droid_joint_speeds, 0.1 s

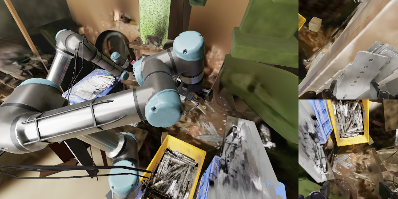R joints 44 -126 111 -95 -70 -42, 378 -371 413, 48 0 -88, 0 100 0, 88. L joints 87 -47 98 -177 -109 27, 766 310 33, 54 -36 -76, 58 82 3, 63. Camera -107 -520 831, 57 46 -68, 63 -78 0

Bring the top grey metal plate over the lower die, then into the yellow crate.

[0.00, 0.00, 0.00, 0.00, 0.00, 0.00, 0.00, 0.05, 0.02, -0.08, 0.19, -0.21, 0.33, 0.28]
